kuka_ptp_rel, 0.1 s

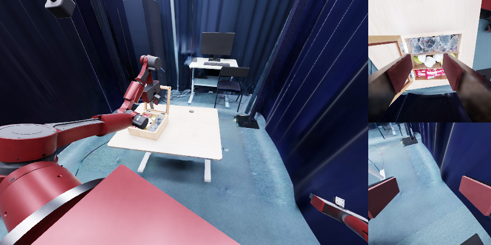R joints 114 -76 -83 -88 16 67 -7, 630 -437 -14, 74 -2 -67, -3 -100 0, 92. L joints -149 -73 97 -72 -18 127 79, 624 599 219, 4 1 -100, -98 -18 -5, 47. Torso joints 431. Base. Head 31 39. Camera 83 30 674, 67 40 -63, 51 -86 0

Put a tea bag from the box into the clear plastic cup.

L: PTP_REL {A1 4.80, A2 -1.51, A3 -3.58, A4 -4.55, A5 3.45, A6 0.40, A7 1.43}
L: GRIP(46.9)
